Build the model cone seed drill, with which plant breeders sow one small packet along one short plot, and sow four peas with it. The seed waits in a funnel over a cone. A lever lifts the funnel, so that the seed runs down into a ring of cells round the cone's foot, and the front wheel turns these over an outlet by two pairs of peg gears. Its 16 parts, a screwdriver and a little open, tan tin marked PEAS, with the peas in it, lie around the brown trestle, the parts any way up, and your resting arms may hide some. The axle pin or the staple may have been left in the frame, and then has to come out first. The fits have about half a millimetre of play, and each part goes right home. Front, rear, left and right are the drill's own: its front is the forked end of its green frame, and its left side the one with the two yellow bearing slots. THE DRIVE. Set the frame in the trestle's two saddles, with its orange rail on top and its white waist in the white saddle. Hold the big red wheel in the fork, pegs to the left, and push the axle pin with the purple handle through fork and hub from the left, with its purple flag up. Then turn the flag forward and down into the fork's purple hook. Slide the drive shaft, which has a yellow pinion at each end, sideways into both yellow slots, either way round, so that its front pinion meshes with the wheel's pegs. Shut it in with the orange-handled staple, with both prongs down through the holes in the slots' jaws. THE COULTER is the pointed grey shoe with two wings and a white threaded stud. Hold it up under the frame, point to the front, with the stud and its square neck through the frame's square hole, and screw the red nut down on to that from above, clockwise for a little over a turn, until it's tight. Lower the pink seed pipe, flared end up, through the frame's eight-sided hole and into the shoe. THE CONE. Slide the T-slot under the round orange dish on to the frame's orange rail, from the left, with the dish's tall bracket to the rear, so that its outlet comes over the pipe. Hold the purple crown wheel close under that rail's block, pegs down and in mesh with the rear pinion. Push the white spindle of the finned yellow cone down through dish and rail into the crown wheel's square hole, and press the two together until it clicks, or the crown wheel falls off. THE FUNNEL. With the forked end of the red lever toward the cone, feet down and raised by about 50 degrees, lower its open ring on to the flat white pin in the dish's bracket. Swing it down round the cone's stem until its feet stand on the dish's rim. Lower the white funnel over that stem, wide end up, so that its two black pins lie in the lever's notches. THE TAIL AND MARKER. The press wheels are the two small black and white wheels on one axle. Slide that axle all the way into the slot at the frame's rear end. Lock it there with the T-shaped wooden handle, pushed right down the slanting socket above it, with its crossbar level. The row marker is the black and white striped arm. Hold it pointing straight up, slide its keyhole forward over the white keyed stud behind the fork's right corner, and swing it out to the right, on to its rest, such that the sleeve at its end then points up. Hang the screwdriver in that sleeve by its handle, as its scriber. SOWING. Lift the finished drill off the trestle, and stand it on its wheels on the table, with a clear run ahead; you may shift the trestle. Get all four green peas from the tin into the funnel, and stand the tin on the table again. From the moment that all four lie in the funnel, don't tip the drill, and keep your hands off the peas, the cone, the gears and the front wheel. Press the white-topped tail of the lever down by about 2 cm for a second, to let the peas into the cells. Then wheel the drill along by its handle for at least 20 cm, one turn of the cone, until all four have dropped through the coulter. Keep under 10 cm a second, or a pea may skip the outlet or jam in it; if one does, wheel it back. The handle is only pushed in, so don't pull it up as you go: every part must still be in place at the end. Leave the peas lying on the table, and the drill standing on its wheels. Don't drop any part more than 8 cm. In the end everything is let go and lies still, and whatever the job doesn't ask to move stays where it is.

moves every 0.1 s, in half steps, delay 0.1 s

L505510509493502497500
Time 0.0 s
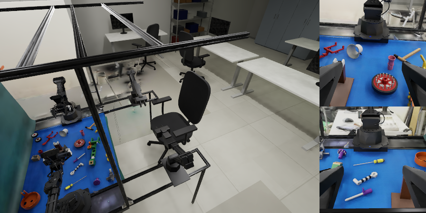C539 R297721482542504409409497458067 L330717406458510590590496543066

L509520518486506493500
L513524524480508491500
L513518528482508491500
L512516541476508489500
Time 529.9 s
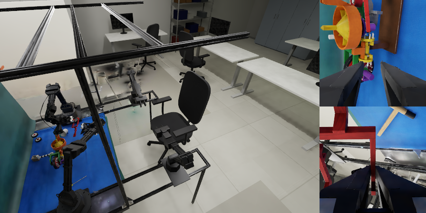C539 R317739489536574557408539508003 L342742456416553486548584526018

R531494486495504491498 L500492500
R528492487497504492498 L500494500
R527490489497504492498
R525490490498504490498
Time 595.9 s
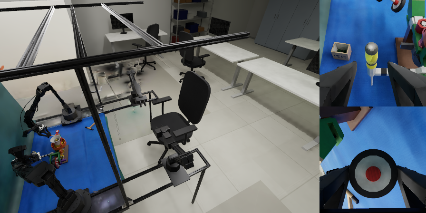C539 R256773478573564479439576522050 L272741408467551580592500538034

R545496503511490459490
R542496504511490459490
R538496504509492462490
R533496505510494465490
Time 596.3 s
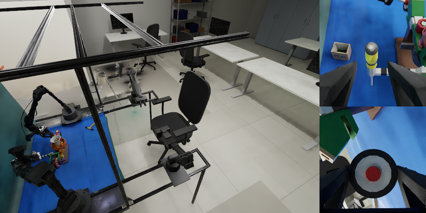C539 R262773479587547486458587526050 L272741408467551580592500538034

R529498505508496468490
R526498506507496470490
R524496505506496474490
R523496502505494476490
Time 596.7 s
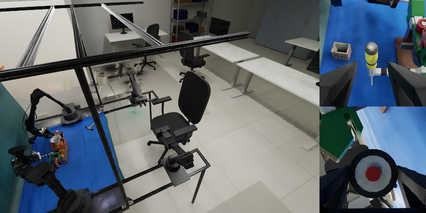C539 R266774479595531490474591533050 L272741408467551580592500538034

R526496497506494478490
R528498491504494482490
R527496484502496486490
R525496481501498489490
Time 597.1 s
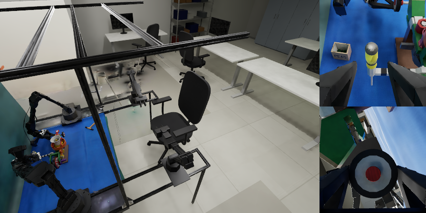C539 R268775477597523493481592535050 L272741408467551580592500538034

R522494482501498494490
R518492486
R513492486
R511492485498500495490
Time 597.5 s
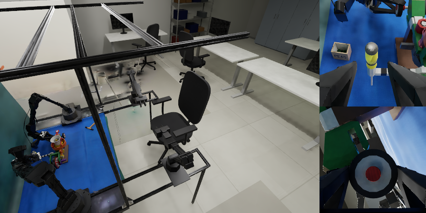C539 R271775474598521493483591537050 L272741408467551580592500538034

R511492485
R510492487
R511490492
R508490497
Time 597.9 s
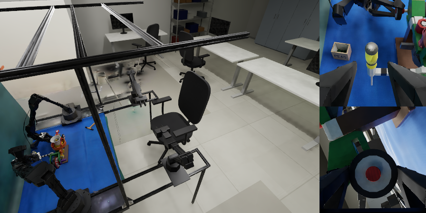C539 R271775471598521493484592537050 L272741408467551580592500538034

R508490502
R507490503
R507490503
R507490503
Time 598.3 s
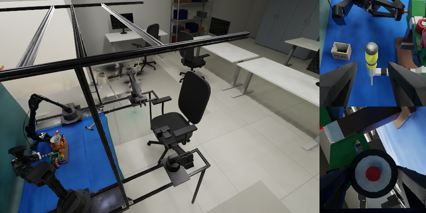C539 R271775470598520493484592537050 L272741408467551580592500538034

R507492503
R505494503
R503496504
R503498504
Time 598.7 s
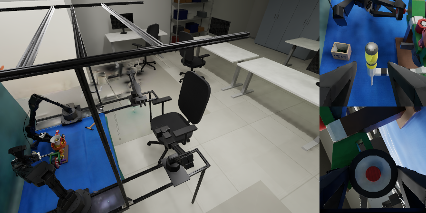C539 R272774470598519493485592536050 L272741408467551580592500538034

hold
hold
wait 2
R503498499499502502490
R505498498
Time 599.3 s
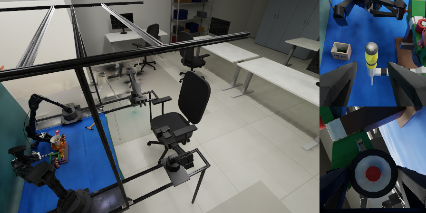C539 R272774471598519493485592536050 L272741408467551580592500538034

R503498493
R504498491
R502498490
R502498490
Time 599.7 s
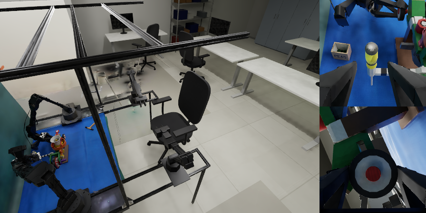C539 R273774470598519493485592536050 L272741408467551580592500538034

R501500487
R502500486
R506498483
R509498482
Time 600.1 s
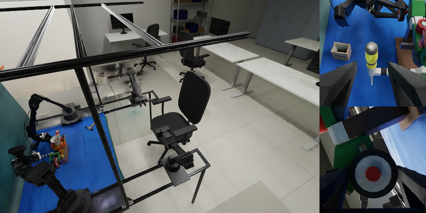C539 R273774469598519492485592536050 L272741408467551580592500538034

R509500480
R508500477
R508500477
R508502477
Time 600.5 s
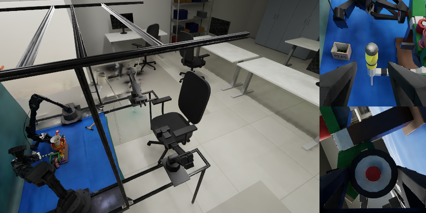C539 R274773467598520492484592535050 L272741408467551580592500538034

R508504479
R505506480
R502506486
R501506489
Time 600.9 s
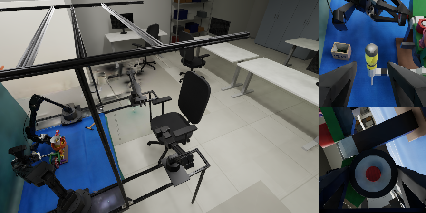C539 R275773465598520492484592535050 L272741408467551580592500538034

R500504491
R501506494
R500504496
R497502496
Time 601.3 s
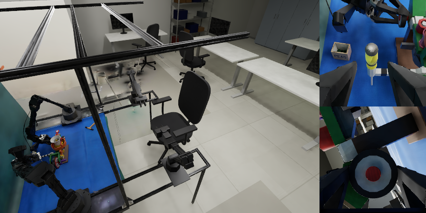C539 R276774464598519493484592536050 L272741408467551580592500538034

hold
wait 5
R502500496
R505498494
R505498489
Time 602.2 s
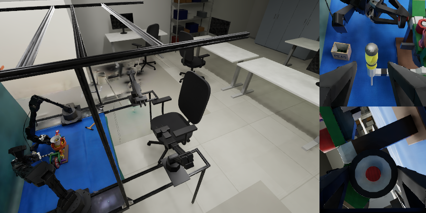C539 R276774463598519492485592536050 L272741408467551580592500538034

R506500487
R505502489
R502502490
R501502494
